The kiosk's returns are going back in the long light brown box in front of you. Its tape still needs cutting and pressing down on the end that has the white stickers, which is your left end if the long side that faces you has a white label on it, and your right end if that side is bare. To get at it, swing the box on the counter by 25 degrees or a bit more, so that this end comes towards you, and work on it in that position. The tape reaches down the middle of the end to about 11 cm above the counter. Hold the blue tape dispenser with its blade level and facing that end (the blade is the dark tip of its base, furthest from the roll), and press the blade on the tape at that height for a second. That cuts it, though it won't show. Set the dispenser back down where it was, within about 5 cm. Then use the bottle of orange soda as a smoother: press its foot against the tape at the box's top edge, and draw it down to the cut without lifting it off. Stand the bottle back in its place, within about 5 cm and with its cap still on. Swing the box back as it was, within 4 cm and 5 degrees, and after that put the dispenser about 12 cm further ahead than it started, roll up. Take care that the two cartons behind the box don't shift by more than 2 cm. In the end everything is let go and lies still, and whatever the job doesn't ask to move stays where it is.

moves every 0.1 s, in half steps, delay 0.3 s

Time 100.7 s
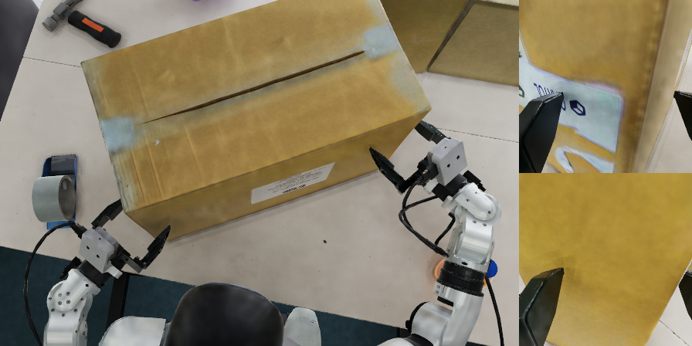C574 R558682320437516576577499564083e570682241 L458691290562509578578500438081e430690209

R472468465505490505500 L520468518507518496500
R472470465507492505500 L520470526511520495500e466494549
R472470465509494504500 L520472532511522495500e466494557
R472470465511496504500 L521472536513522495500
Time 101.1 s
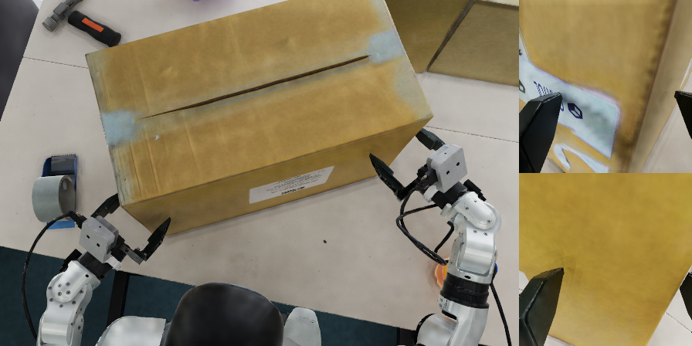C574 R558682317440520578579501561083e571682236 L458690293561513578579497439082e426689213

R470470468511496504500 L521472538511522495500
R471470470511496504500 L523472538511522495500
R469472470509496504500 L523474538511522495500
R464472469509494504500 L523476538509520496500
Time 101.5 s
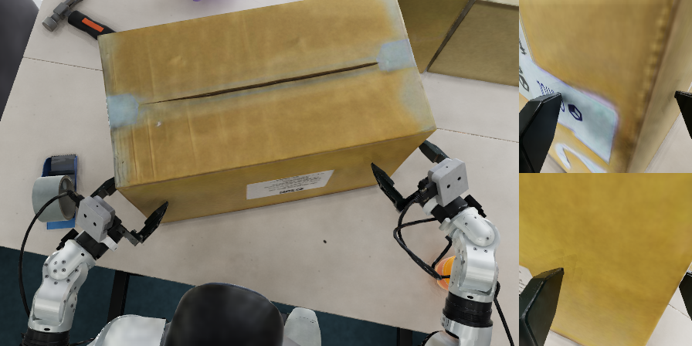C574 R559681312446520582583501555083e572683230 L457690301564513575576497436082e421688221

R462474470509494504500 L523476538510520498500
R460474470509494504500 L523478538510520498500
R458474471509494504500 L523478536510520498500
R456474471509494504500 L523478536508520498500
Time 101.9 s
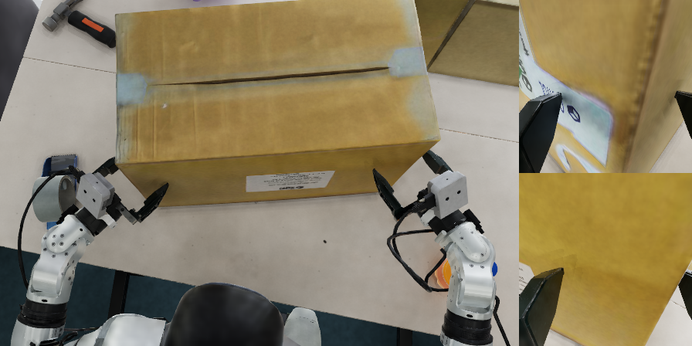C574 R559681309453519586588501548083e573684224 L457690309569512572572496431082e418689232

R454474471509494504500 L523478536508520498500
R453474474509492504500 L525478535508518498500
R453474474509492504500 L525480535508518498500
R458482479509488504500 L521488520508516500500
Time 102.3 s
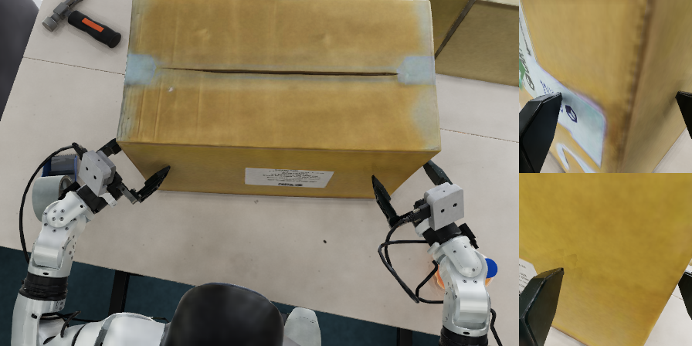C574 R559681305461519590592500540083e572685220 L458689317573511568569496427082e418689241

R463490484507484505500 L515496503506514501500
R483494488507482505500 L506498490506512501500
R499498486507482503500 L499502488506510501500
R510498481507484503500 L485500479504508501500
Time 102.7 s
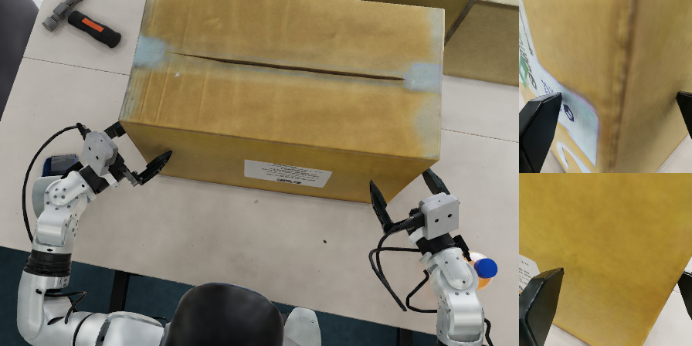C574 R559681302466519592594500534083e571686216 L459689323576510565565496424082e419689248

R518496480505490503500 L477496472502508500500
R517498484502494502500 L481490480502506500500
R513500487 L483478488508500498500
R516502488 L483476489508498500500
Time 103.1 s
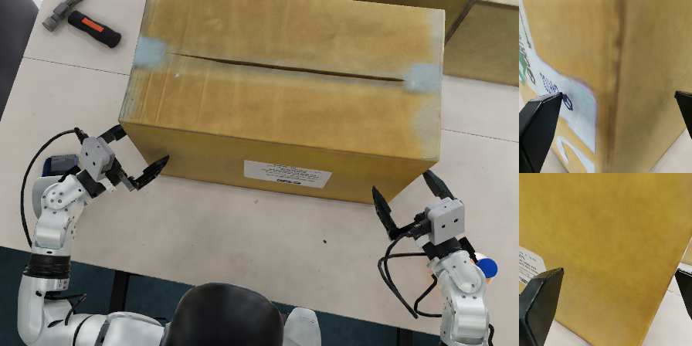C574 R559681300459516590591500541083e571687215 L458691320578509562562497422082e419689246

R513504487 L487478487508500500500
R511502487 L490476490508500500500
R510502490 L491476490508500500500
R508502490 L491478490508500498500
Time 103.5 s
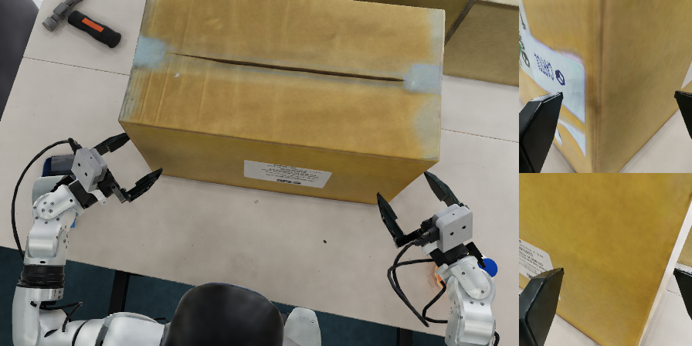C574 R560680298457514589590501544083e571687213 L455693316579510561561496421082e418689242

R508504488 L492480492508500498500
R508504490 L490480494508500500500
R505502493 L494480499508500500500
R503504497 L497480503508498500500
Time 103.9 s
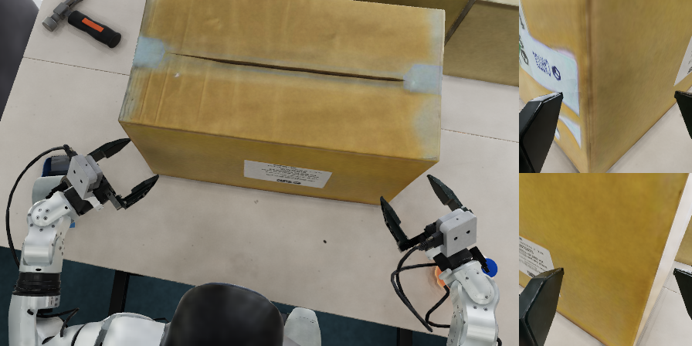C574 R562680296457514589590501543083e570686212 L454692313579510560561496421082e418688240

R503504497 L497482505506498501500
R505506497 L497484505506498501500
R505506497 L497484505
R504504499 L497484505
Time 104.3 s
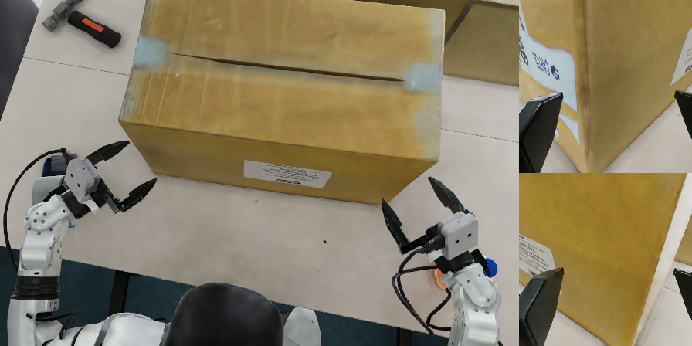C574 R562680296457514589590500544083e570686211 L453691312579509560561496420082e418688238

L497488505
L499492504
L498496502
hold
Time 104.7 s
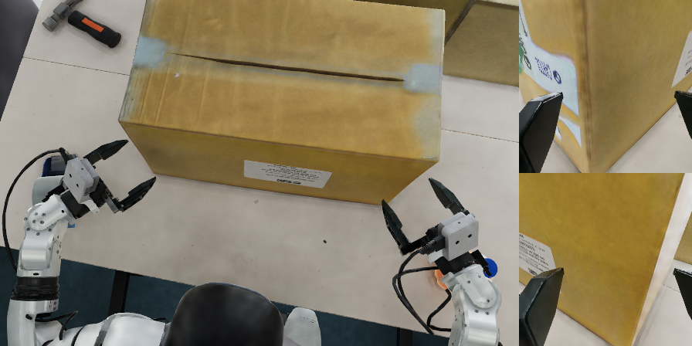C574 R562680295457514589590500543083e570686211 L453690312579508561561498421082e418688238

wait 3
R508482488 L479506509490494509500
R515462476 L460510515480490519500
R522446468 L440514518473484525500
R522438468 L432516518468478524500
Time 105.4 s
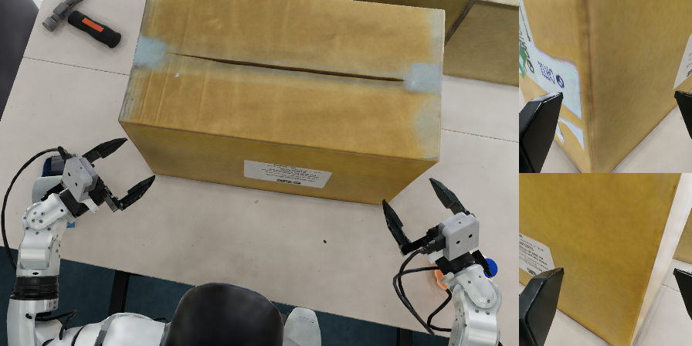C574 R563680295457515589590500543083e570686210 L452690313579509561561499421082e417687239

R519448473 L427516515468476524500
R514456478 L427514513468476524500
R507474486 L423514505470474523500
R503488493 L420512498470472521500
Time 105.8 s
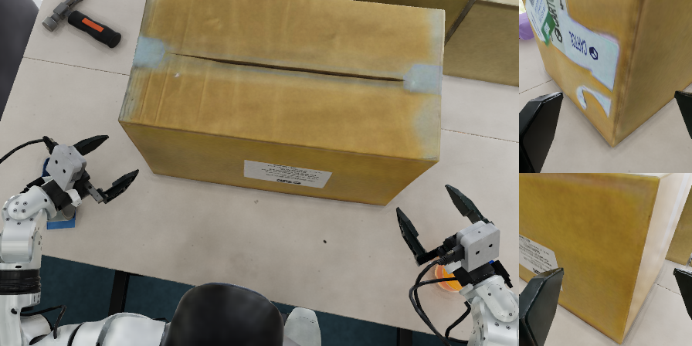C574 R566672290458516589590499543083e571682208 L443692316570531564568496427082e414679241

R502496498 L419512488471468519500
L418510484473464518500
L425512476475460516500
L429514475479458515500
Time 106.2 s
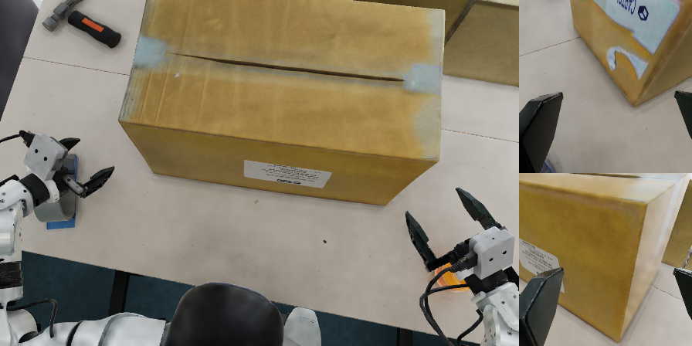C574 R567668288458515589590499543083e572680207 L430694316555552565579494439082e413671242

L436518470480458513500
L441522466482458510500
L445524465481456508500
L454522468483460508500
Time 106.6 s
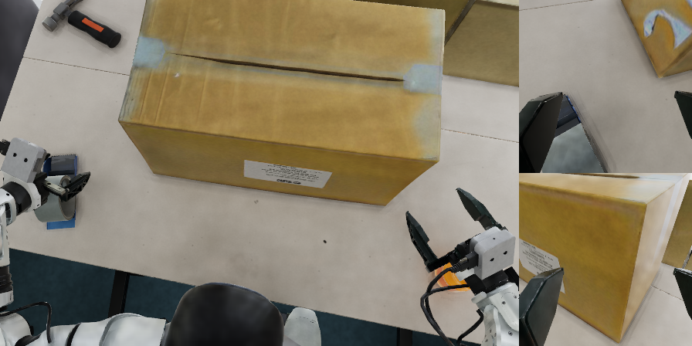C574 R567668288458515589590500543083e572680207 L418697312534567566591493460082e413669240

L468518475487470505500
L474516477491476504500
L477516479492478502500
L477514481492480502500
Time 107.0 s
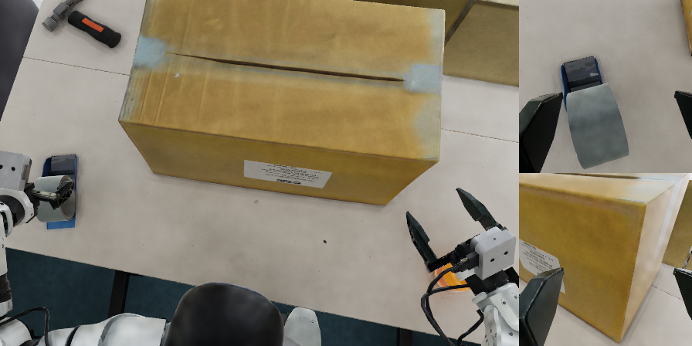C574 R567668288458514589590500543083e572680207 L410701307514575565599496483082e413670238

L480512484493482504500
L485510487495486503500
L487510487494486501500
L487510487494486501500
